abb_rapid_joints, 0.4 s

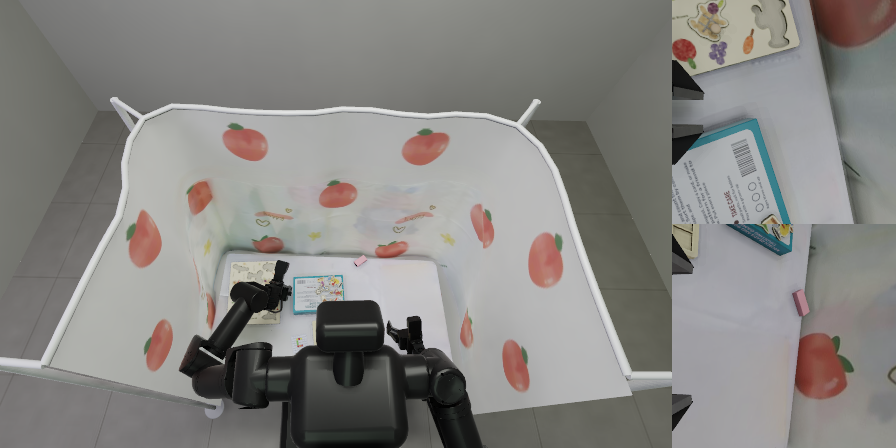R joints 58 -18 -2 -141 -15 26 -5, 251 -229 146, 80 12 -59, 14 -99 -1, 86. L joints -6 42 -24 -109 64 61 29, 412 230 77, 47 -14 -87, -28 -96 0, 20. Camera -112 40 1499, 51 -2 -86, -1 -100 1
T_ROB_R: MoveAbsJ [58.4,-17.7,-1.6,-140.5,-14.6,25.6,-4.7], vmax, fine, tool0;
T_ROB_R: g_MoveTo 85.8;
T_ROB_L: MoveAbsJ [-5.7,41.8,-24.1,-109.3,64.3,61.0,29.3], vmax, fine, tool0;
T_ROB_L: g_MoveTo 19.6;

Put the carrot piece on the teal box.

T_ROB_R: g_MoveTo 85.9;
T_ROB_L: MoveAbsJ [2.1,46.3,-16.9,-108.8,66.7,55.9,29.3], vmax, fine, tool0;
T_ROB_L: g_MoveTo 20.3;
